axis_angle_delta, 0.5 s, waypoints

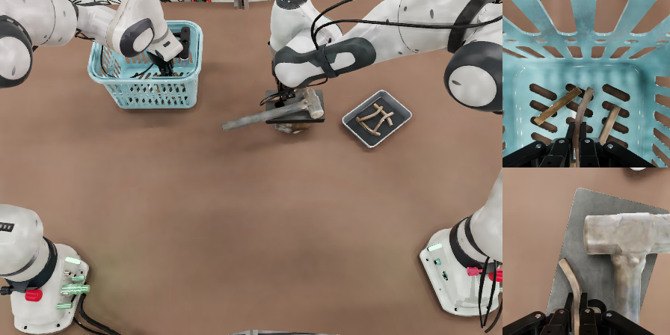R 471 -104 105, 1 0 -100, -98 -22 0, 9. L 596 245 42, 0 -6 -100, -100 2 0, 9. Camera -245 9 1071, 45 -1 -89, -4 -100 -1

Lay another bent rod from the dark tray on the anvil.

right position: 0.0 0.0 0.0; rotation: -0.15 0.83 0.53 0.2; gripper: 2.8
left position: 0.0 0.0 0.0; gripper: 2.1
